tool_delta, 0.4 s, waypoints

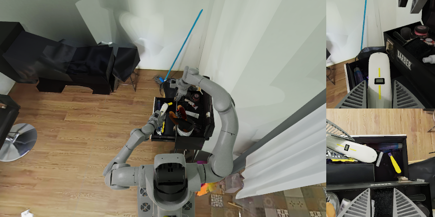R 114 1146 804, -17 98 12, 10 -10 99, 38. L -10 1251 720, 31 56 77, 89 11 -44, 47. Camera 1340, 0 85 52, 100 0 0

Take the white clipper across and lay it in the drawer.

R501488505500504556502 L396523504528496465489
